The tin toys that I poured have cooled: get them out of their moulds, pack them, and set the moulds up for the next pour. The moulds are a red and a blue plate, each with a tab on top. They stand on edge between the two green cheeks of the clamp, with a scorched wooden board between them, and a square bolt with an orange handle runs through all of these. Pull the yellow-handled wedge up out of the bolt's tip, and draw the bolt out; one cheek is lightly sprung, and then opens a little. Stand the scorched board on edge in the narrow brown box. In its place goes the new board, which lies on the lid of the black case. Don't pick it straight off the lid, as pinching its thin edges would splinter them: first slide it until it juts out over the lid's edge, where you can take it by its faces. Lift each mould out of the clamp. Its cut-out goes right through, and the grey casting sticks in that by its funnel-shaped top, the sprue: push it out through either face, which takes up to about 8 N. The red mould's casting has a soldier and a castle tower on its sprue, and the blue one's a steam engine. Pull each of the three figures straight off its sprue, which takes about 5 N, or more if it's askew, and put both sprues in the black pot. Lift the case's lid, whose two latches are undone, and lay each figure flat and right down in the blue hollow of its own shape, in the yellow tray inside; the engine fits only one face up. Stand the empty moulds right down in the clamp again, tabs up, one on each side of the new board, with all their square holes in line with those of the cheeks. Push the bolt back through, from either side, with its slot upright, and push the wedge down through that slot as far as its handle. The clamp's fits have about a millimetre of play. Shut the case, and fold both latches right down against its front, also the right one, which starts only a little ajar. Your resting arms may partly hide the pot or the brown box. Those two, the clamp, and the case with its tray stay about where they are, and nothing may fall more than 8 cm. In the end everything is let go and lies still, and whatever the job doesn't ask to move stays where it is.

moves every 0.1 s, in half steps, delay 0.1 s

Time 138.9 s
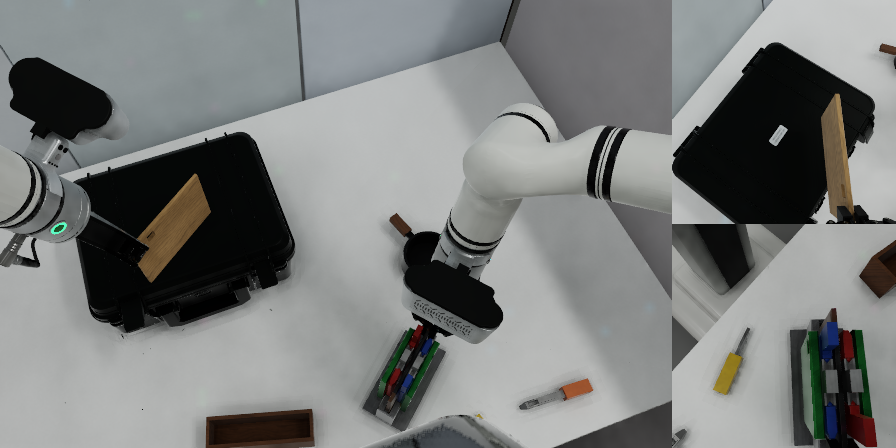C561 R535688312490598484414500552005e585585301 L450647322515596523585500447005e418571253

hold
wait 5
R500486500
R500472500
R502448501
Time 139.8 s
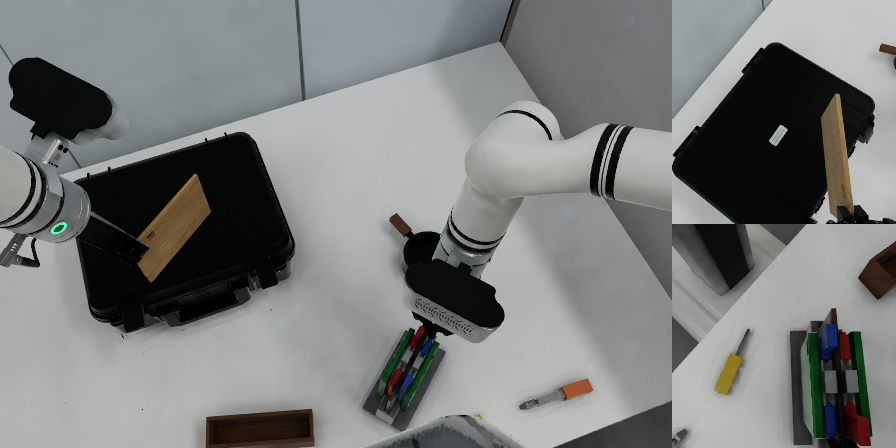C561 R535686312490598484414500552005e586583302 L450647322515596523585500447005e418571253

R501430503
R501408503
R503394503
R502408501501502498496
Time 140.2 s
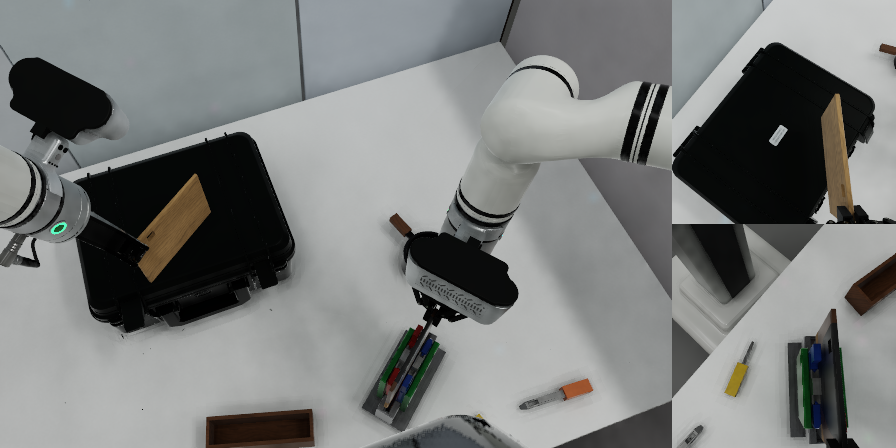C561 R534668312489598483415499552005e589574304 L450647322515596523585500447005e418571253

R498430499501504498496e504446514
R474454484497518497496e488462515
R454466475497532497496
R425476454495542496496
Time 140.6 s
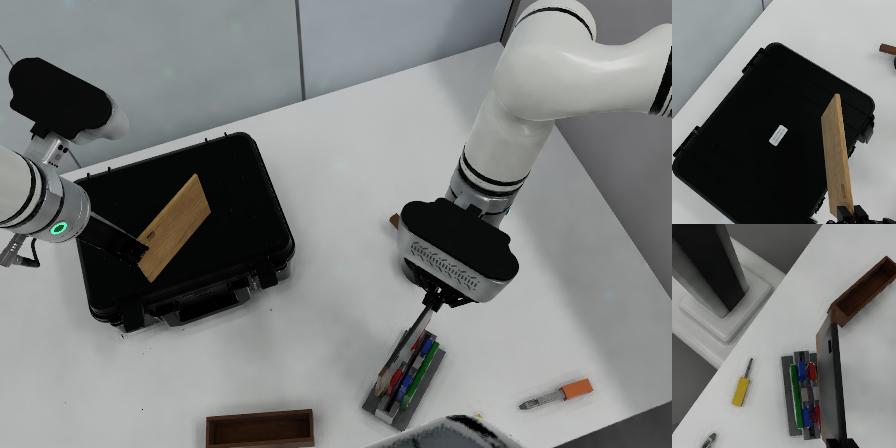C561 R531658310489598484422502562005e589567306 L450647322515596523585500447005e418571253

R410482443491552495496
R404506441491550497496
R409530445491548495496
R416556445491546495496
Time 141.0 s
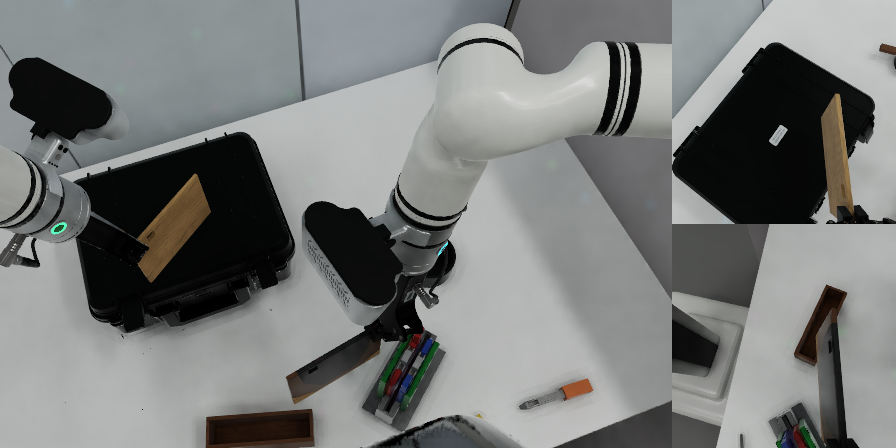C561 R511658299486597483458510590005e577570308 L450647322515596523585500447005e418571253

R417572447492544497496
R432572453493536495496e434542487
R441562458492530497496e440534485
R455542471494520498496
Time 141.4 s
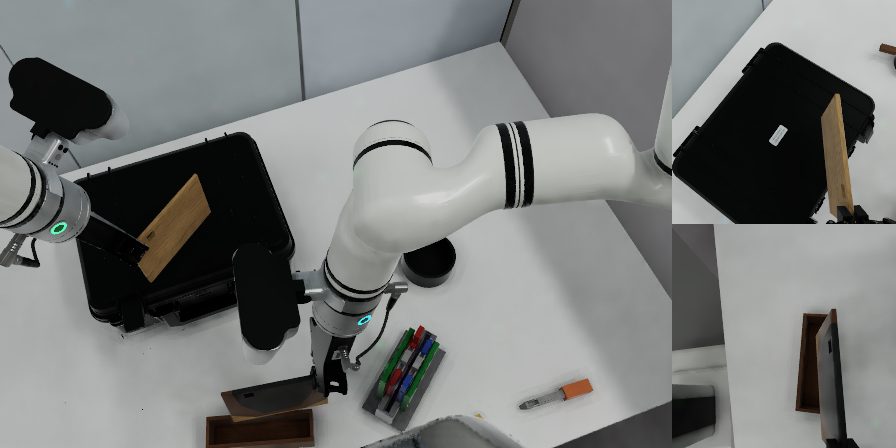C561 R496671290483597482487516598005e565578307 L450647322515596523585500447005e418571253

R471530479496512499496
R487516489498506499496
R498506495
hold
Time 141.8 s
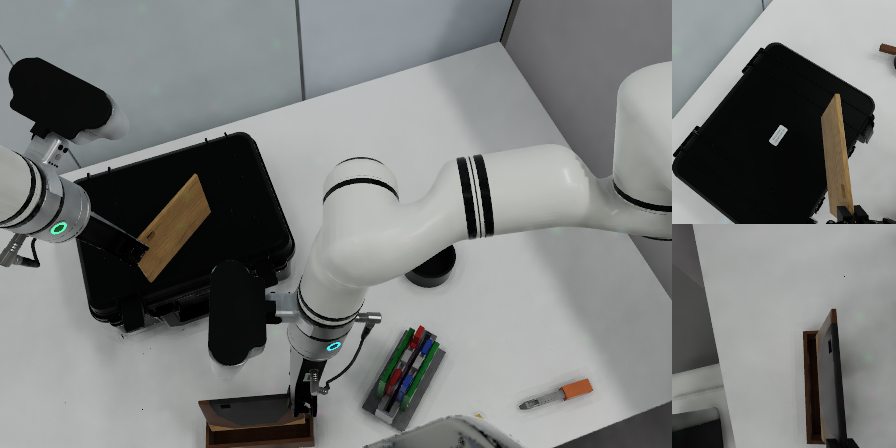C561 R493675288482597481492517598005e560582305 L450647322515596523585500447005e418571253

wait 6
R499514502
R499528504
R499534502
R500534500
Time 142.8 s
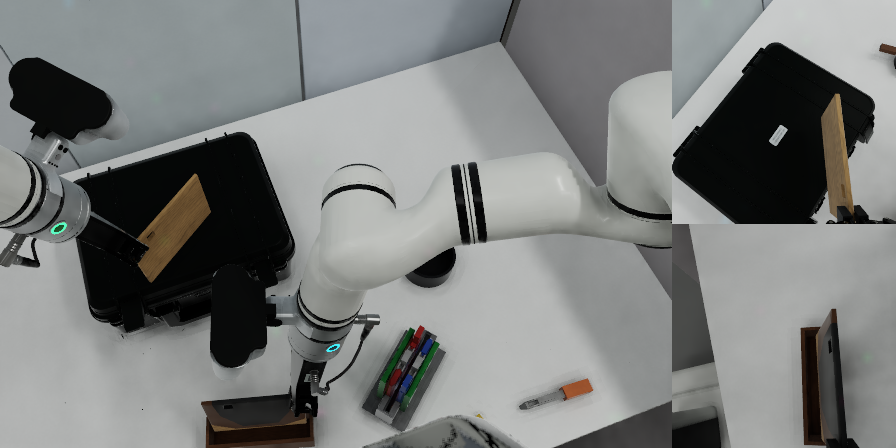C561 R493679288482597482492517598005e559584304 L450647322515596523585500447005e418571253

R499536502
R498540506
R498532506
R497524501
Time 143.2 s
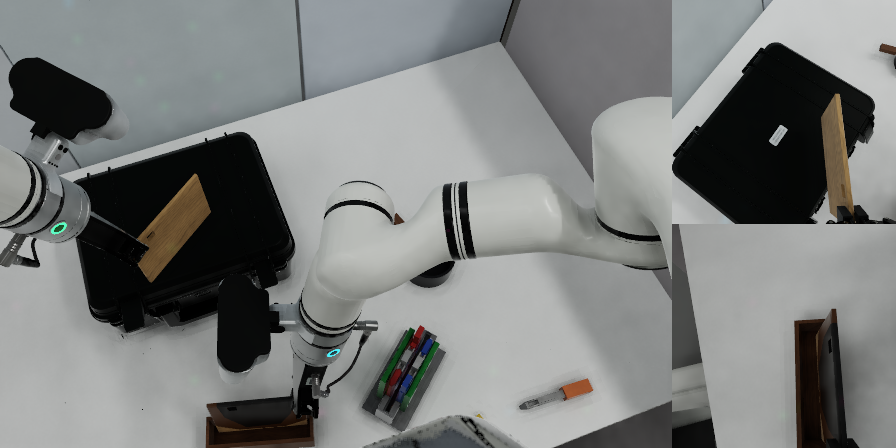C561 R493686289483597482492517598005e558587302 L450647322515596523585500447005e418571253

R498512499
R500504500
hold
hold
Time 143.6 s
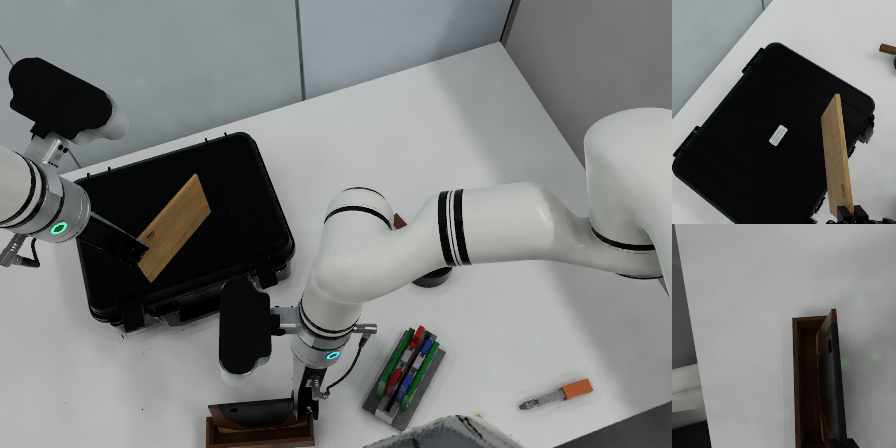C561 R493688289483597481492518598005e558588301 L450647322515596523585500447005e418571253

R498500499500502500518
R498500499500502500518
R500500500500500500514
hold
hold
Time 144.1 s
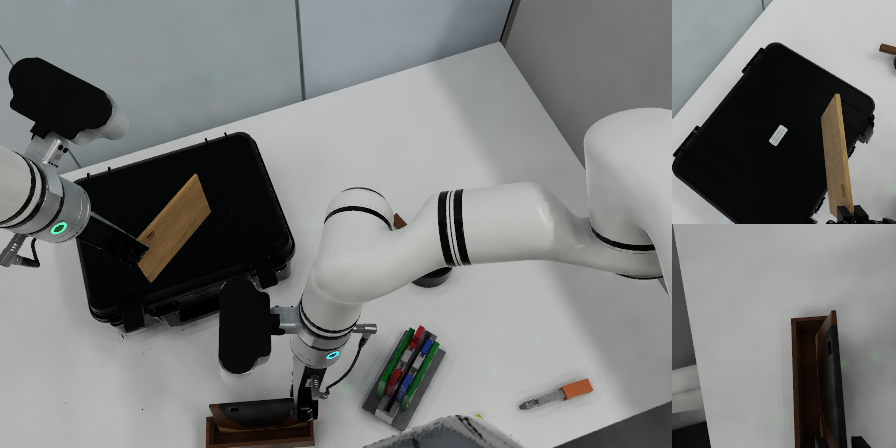C561 R493688289482597481493517598021e558588302 L450647322515596523585500447005e418571253

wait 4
R503478503
R507456509
R520448526502498501500 L520502492
R535454538504494499500 L538504484
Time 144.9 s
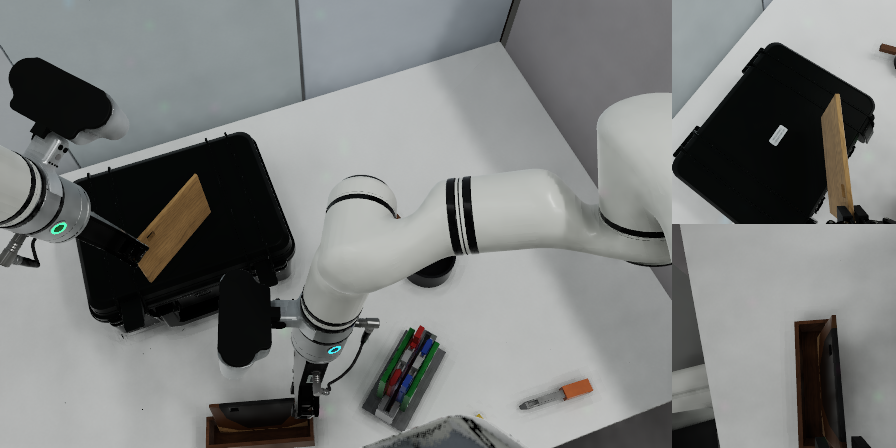C561 R494681290482597481492518598021e562584304 L451647322515596523585500448005e419572253

R563468561504488499500 L571510468
R581480577504484501500 L592512456
R599488592506484500500 L612514448
R604486596506482500500 L615514450
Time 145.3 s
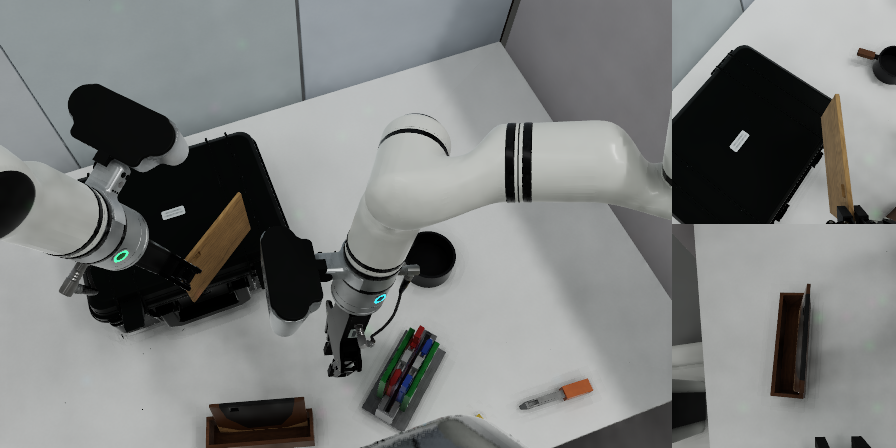C561 R508676304483597482478514596021e572579306 L469649314515596523586499449005e422574255

R605484594504482499500 L618514448
R598484590504484501500 L618514448
R587484577504484501500 L618514448
R579484570504482499500e518472504 L618512448499502502497
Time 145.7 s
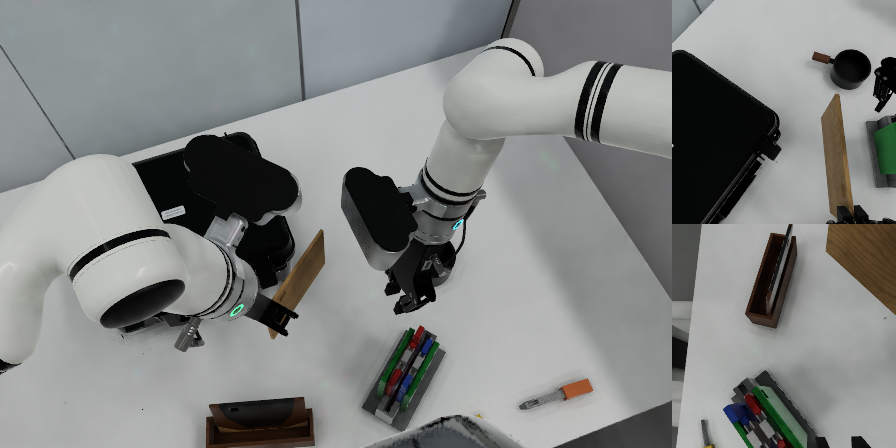C561 R526673320485597483464511592021e580575307 L490651304515596523586499448005e431578260

R572482566504476501500e506472506 L615512450
R569476569506472502500 L613512449e598526524
R553470555508466503500 L594512457e584520515
R536466542508458503500 L576512465
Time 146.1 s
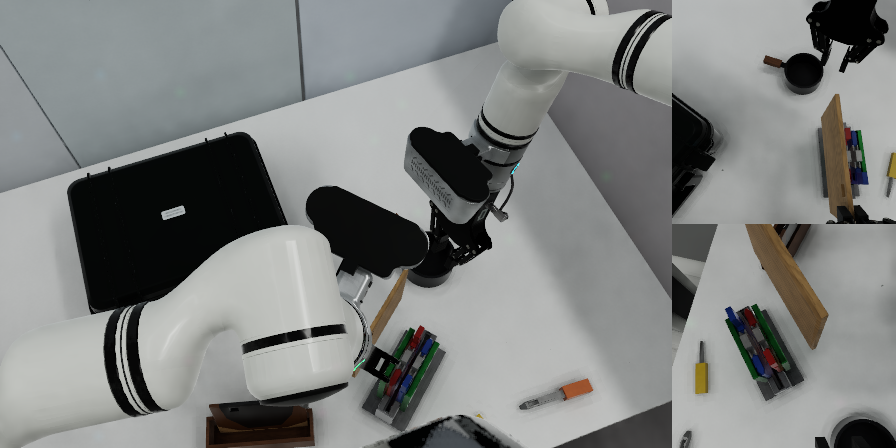C561 R542669334488598484441506581021e582570308 L516654293515596522585499448005e450582266

R522472529506464502500 L542516483
R514478520504474501500 L523520489
R505488510502486501500 L507514498
R501494504 L503504499e501490504
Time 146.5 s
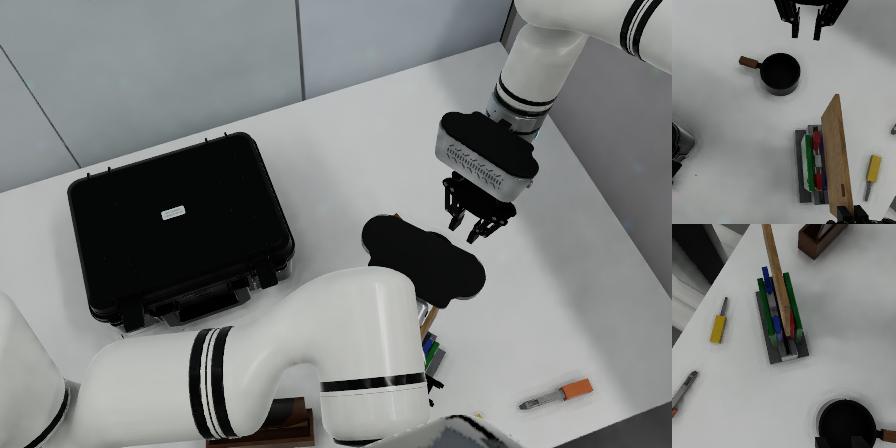C561 R545665338490598484426503567021e580568309 L522657290514596522585500448005e457584267

Le498488506
hold
hold
hold
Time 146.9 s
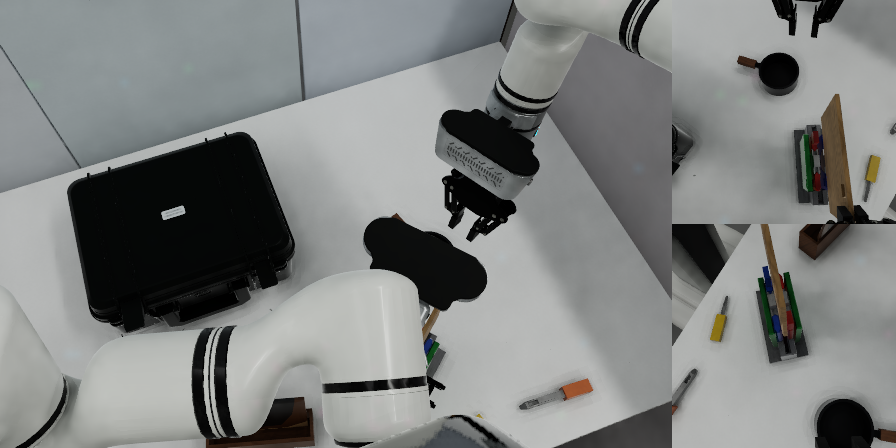C561 R545665338490598484426503567021e580568309 L522657290514596522585500448005e457583268

L504510501
L506518502500498500496
L504526499
L503532499e502498501
L500536500e499494502
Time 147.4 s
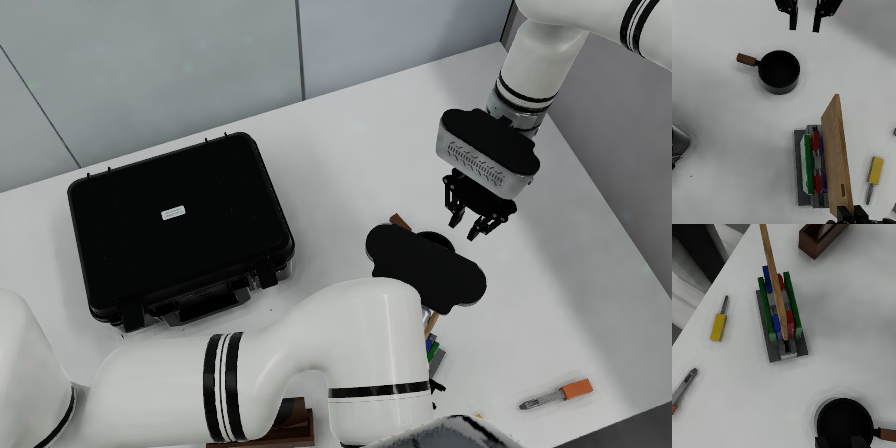C561 R545665338490598484426503567021e580568309 L522662291514596522586500449005e458584267

L499534502
L500540500
L503546499
L501546498
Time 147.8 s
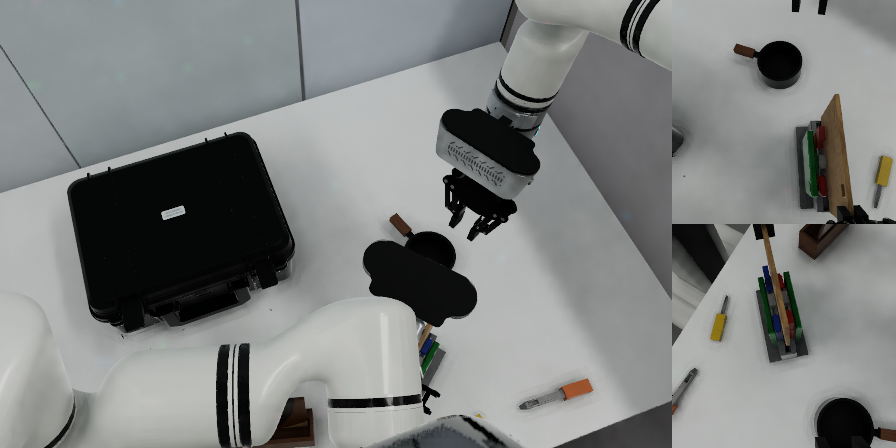C561 R545665338490598484426503567021e580568309 L522669291514596523586500449005e458585267

L501542498e506502500
L501538498e508496503
L502534501
L503540499
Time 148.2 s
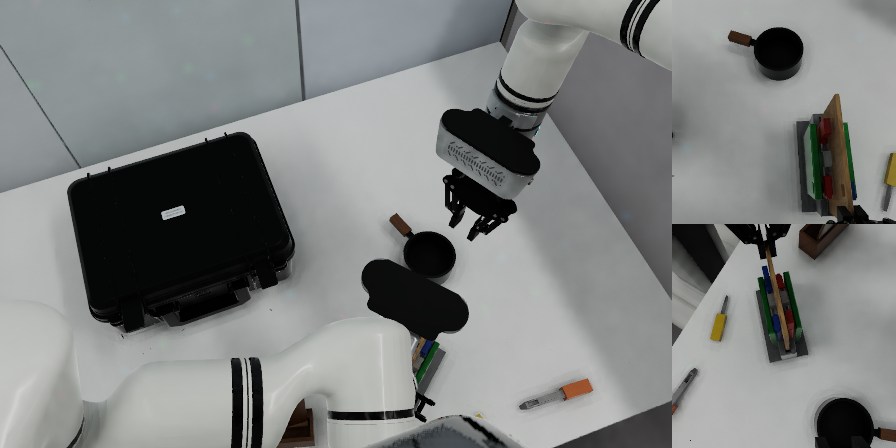C561 R545665338490598484426503567021e580568309 L522677291514596523586500449005e459587266

L503548497
L501538498
L501526498
L503512499e506496502
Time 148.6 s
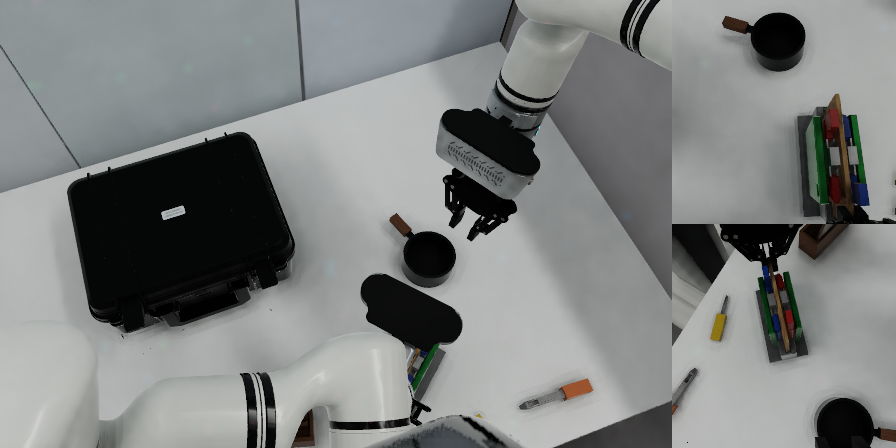C561 R545665338490598484426503567021e580568309 L522686291514596523586500449005e461590264

L503504499e505492504
hold
hold
hold
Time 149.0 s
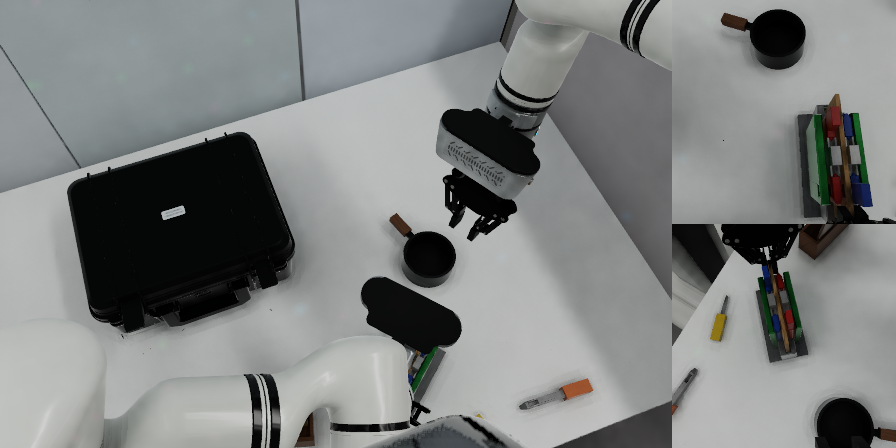C561 R545665338490598484426503567021e580568309 L522686291514596523586500449005e461590264

L503504499
L500508500
L501508498500500500514
L501504498500500500509
L501502498500500500506
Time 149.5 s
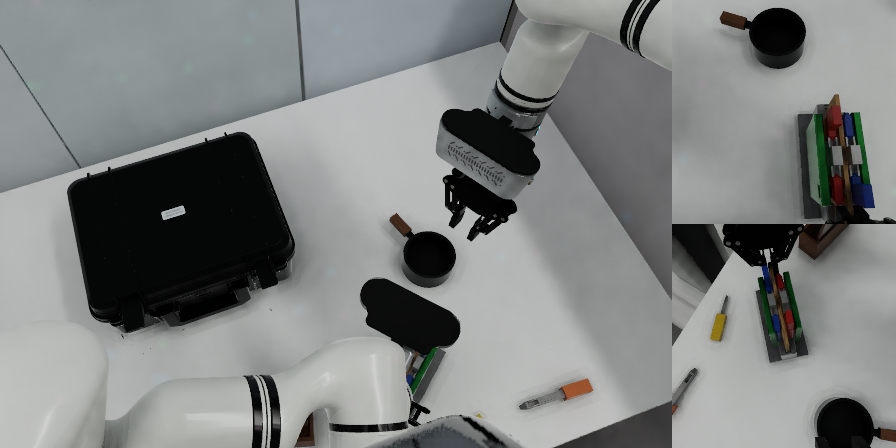C561 R545665338490598484426503567021e580568309 L522687291514596522586499448014e461590264

hold
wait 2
L498482495
L494462492
R493496485502498501500 L490446492502500501506
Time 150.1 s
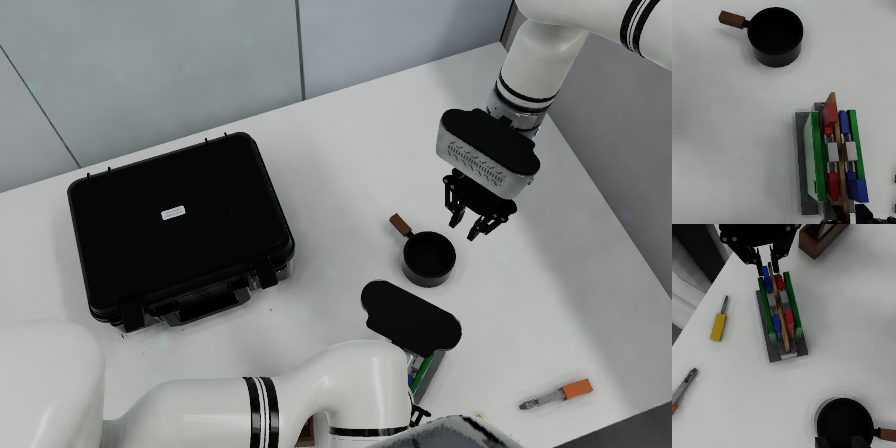C561 R545665338490598484426503567021e581567309 L522684289514596522586499448014e460589265

R485492469502494501500 L484444492502498501506
R476490447502488501500 L463458497504494501508
R469490432502486501500 L441474505508488503505
R464508422501482503500 L409488512513482505509
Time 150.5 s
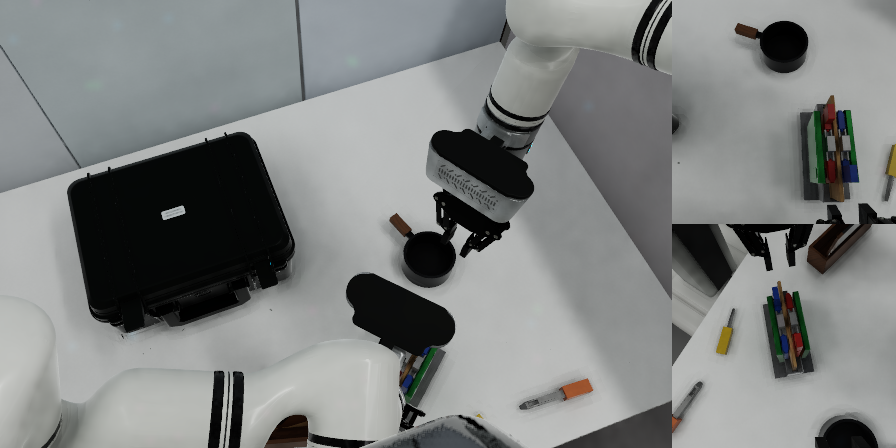C561 R539663328490598484422502562021e585566308 L516675288512596526588501453022e453585265

R464526422504484501500 L389492514517478506507
R468538429502486501500 L373494517519476507510
R468542440501486503500 L373494517520476505507
R479534457502490501500 L374494515520474505511e413530435
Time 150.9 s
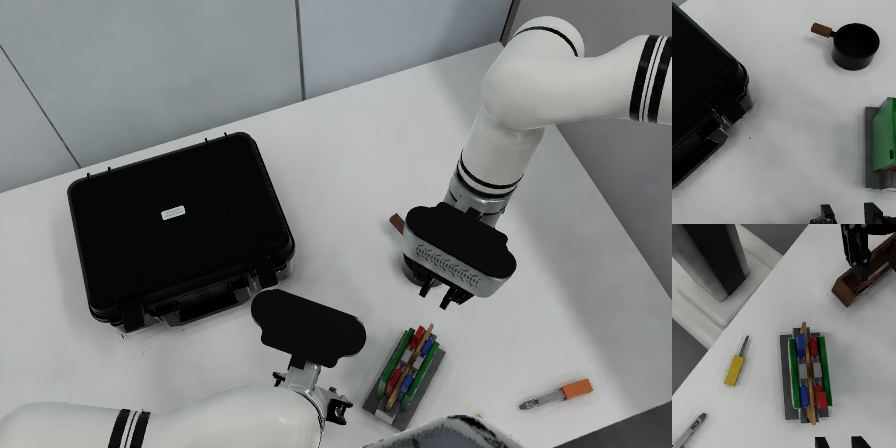C561 R533669314491599486416500555021e587568307 L492674292504592540595509469034e438587260

R484524467499492502500 L379492512520474503507e415540421
R490512486 L390494510519472500510
R496506494 L399496511519474500507
R497502497 L409494512523474502507e455536412
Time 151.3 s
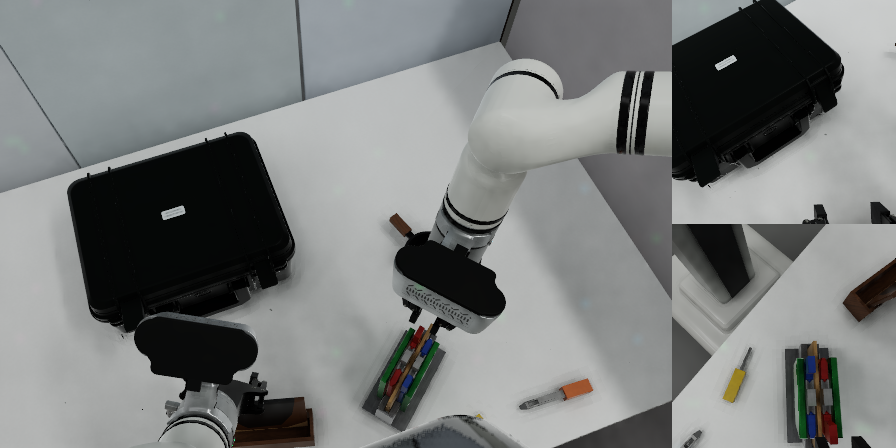C561 R531672310491598485415500552021e586570307 L470672295495585553599513489046e424592245

L412492514525472500500e464548398
L419490512531464496500
L424488516539462497500
L445490512542464496500e528566397
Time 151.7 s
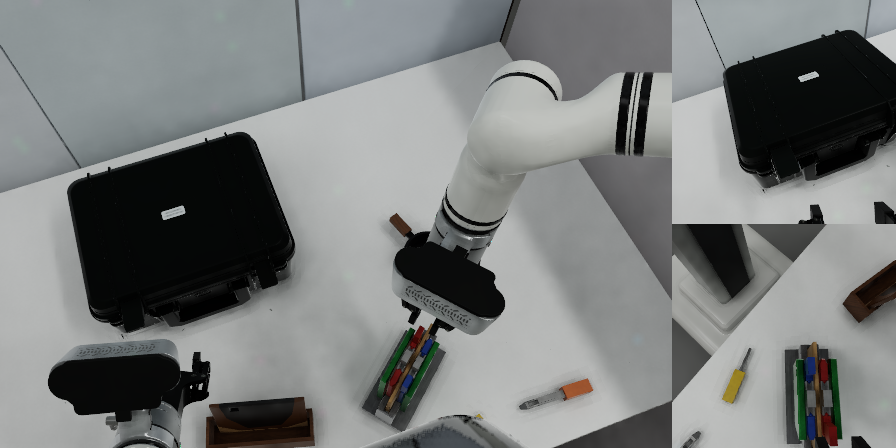C561 R531672310491598485414500552021e586570307 L453670299481570569598510516050e421601228

L462490512541466493500e545568397
L475494506530474494500
L482496504522484497500
L492498504511494498500e518516466
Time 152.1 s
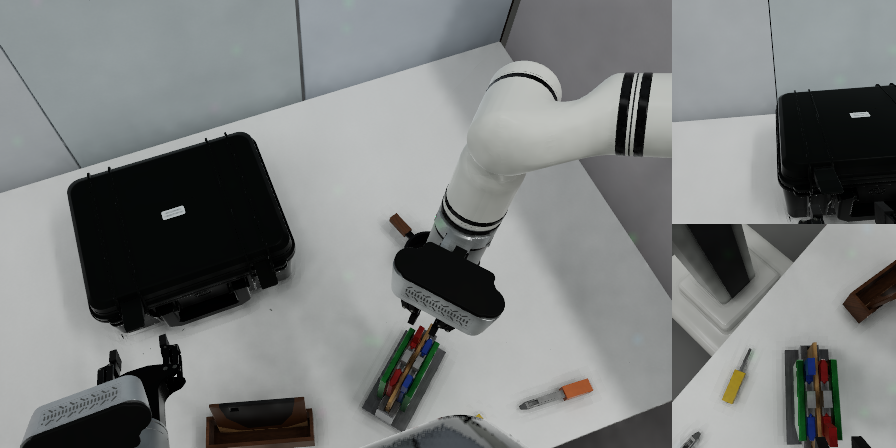C561 R531672310491598485414500552021e586570307 L447668301470553579593500536050e426610214

Le511508476
hold
hold
hold
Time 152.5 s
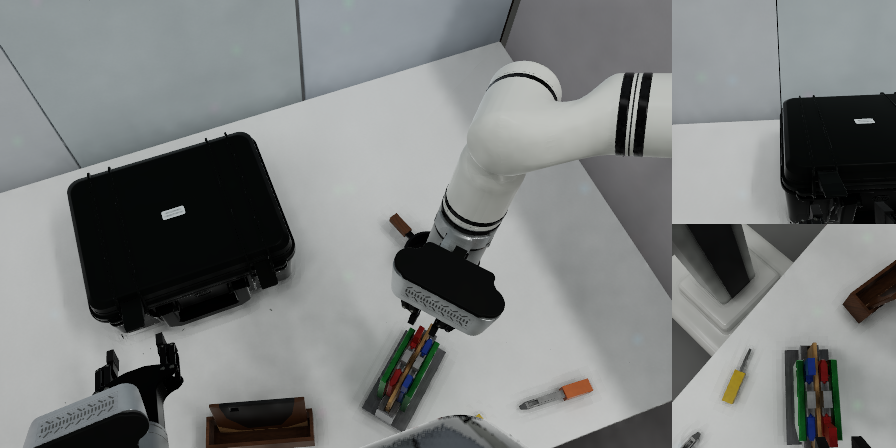C561 R531672310491598485414500552021e586571306 L447668301470553579593500536050e428611211

R498516499 L495506515498498499500
R496534499 L490514528494498498500
R498540495 L487518536492500497500
R496538492 L488518540492500497500e505502515
R496530494 L485518537e510506508
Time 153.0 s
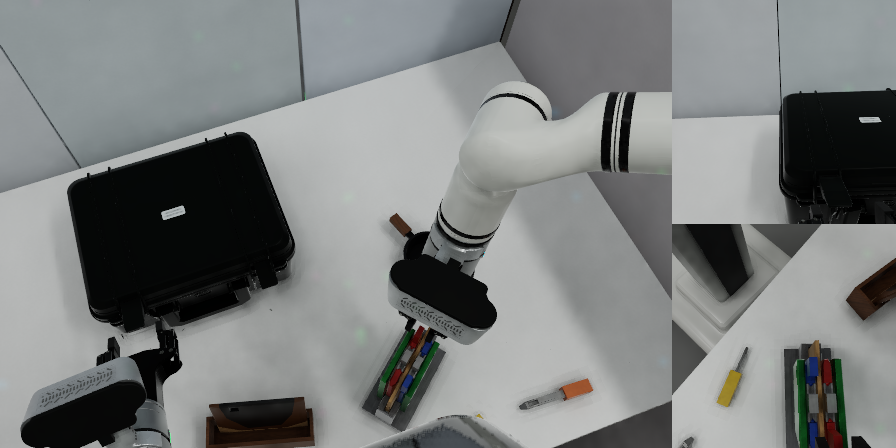C561 R531679309491598485414500552021e584575306 L444671308470557577593500536050e428611215

R497524497 L489522530
R498512499 L490520522
L493512519
R500500500501500498479 L497506509
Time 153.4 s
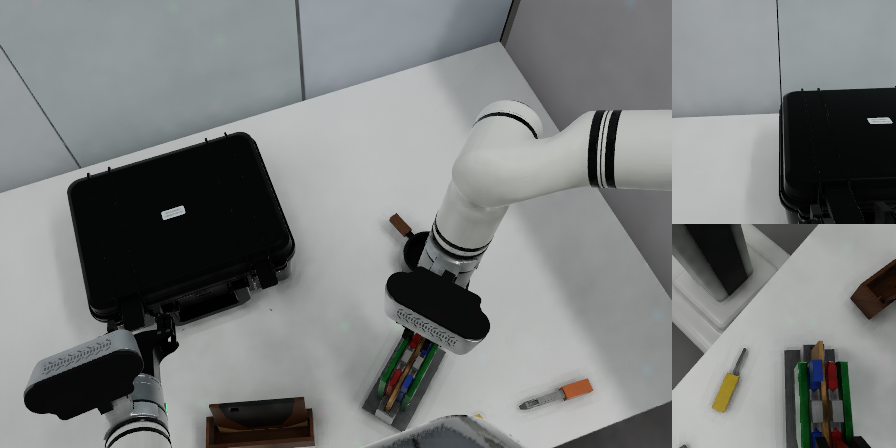C561 R530682309491598485414500552021e583577305 L442675313470557576593500537050e429612217

R499500502501500498479 L499502504
R499498502500498500489
R502500501500500500494
R500500500500502500494
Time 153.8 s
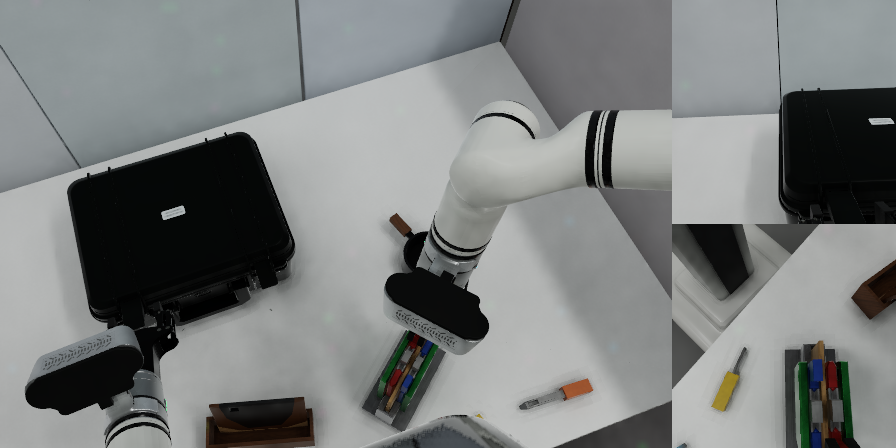C561 R530682309491598485414500551007e583577305 L443675313470557576593500536050e430612218

R500500500500500500494
R499500502 L500500500500500500462
R499500502 L500500500500500500462
R500500500 L500500500500500500474
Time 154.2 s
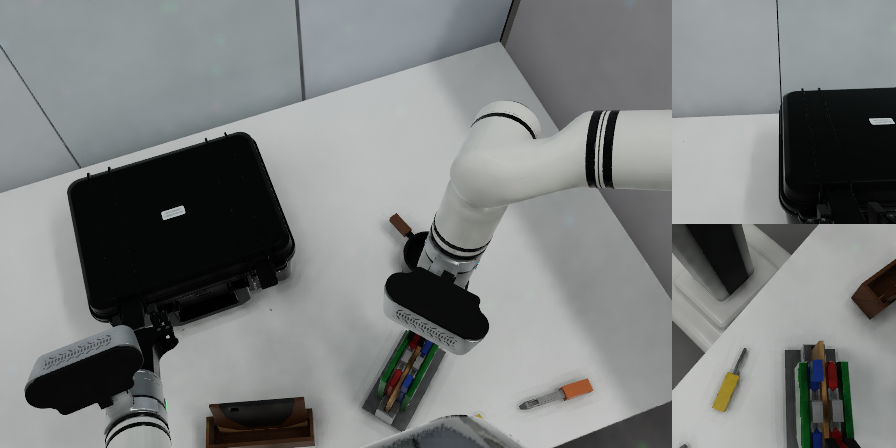C561 R530682309491598485414500552007e583577305 L442675313470557576593500537031e430612218

R500498500 L502500501500502500488
L502500501500502500488
L502500501500500500488
hold
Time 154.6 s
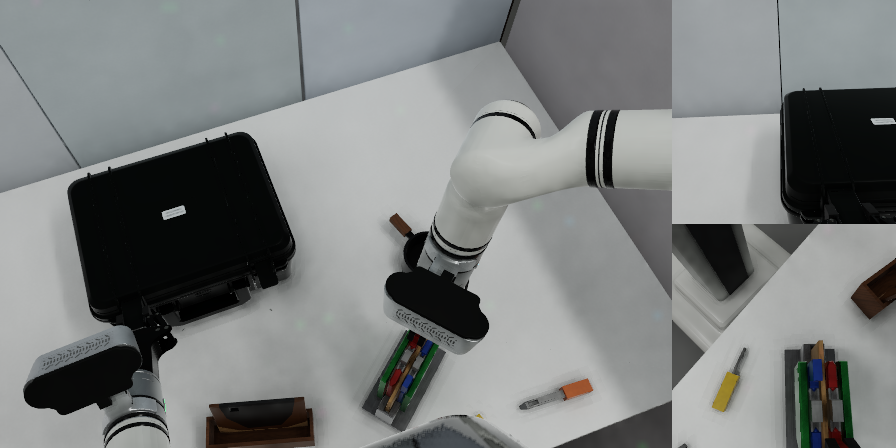C561 R530682309491598485414500551007e583577305 L442675313470557576593500537025e429612218

hold
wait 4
L502488501
L503476503
L500448511
